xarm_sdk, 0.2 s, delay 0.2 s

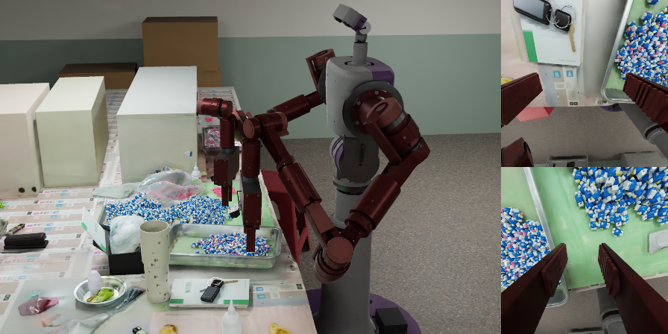R 412 18 99, 2 5 -100, -31 -95 -5, 34. L 380 393 151, 2 -2 -100, -4 -100 2, 92. Camera 526 1772 852, -10 -93 -34, -99 11 0
right.set_servo_cartesian([411.7, 18.2, 99.4, -177.0, -0.3, -18.0])
right.set_gripper_position(314)
left.set_servo_cartesian([379.7, 392.7, 150.9, 178.8, -1.0, -2.1])
left.set_gripper_position(850)

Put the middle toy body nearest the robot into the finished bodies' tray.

right.set_servo_cartesian([396.1, -43.3, 65.5, -180.0, -0.1, -2.2])
right.set_gripper_position(311)
left.set_servo_cartesian([379.5, 392.6, 150.9, 178.8, -1.0, -2.0])
